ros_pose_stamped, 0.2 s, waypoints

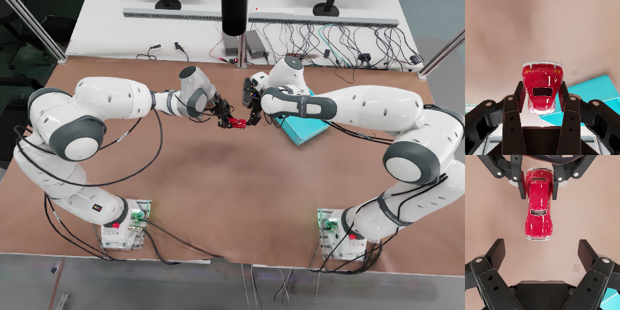R 432 -46 245, 0 36 -93, 100 -2 -1, 88. L 428 34 196, -1 -45 -89, 100 -2 0, 45. Camera -153 9 1127, 40 1 -92, 4 -100 1
right_pose: {position: {x: 0.4320, y: -0.0465, z: 0.2447}, orientation: {x: -0.702, y: -0.689, z: -0.126, w: 0.131}}
right_gripper: {position: 0.0876}
left_pose: {position: {x: 0.4277, y: 0.0340, z: 0.1958}, orientation: {x: 0.695, y: 0.681, z: -0.163, w: 0.161}}
left_gripper: {position: 0.0449}

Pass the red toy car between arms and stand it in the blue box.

right_pose: {position: {x: 0.4370, y: -0.0389, z: 0.2487}, orientation: {x: -0.698, y: -0.691, z: -0.134, w: 0.133}}
left_pose: {position: {x: 0.4368, y: 0.0273, z: 0.1911}, orientation: {x: 0.691, y: 0.686, z: -0.162, w: 0.159}}
left_gripper: {position: 0.0044}
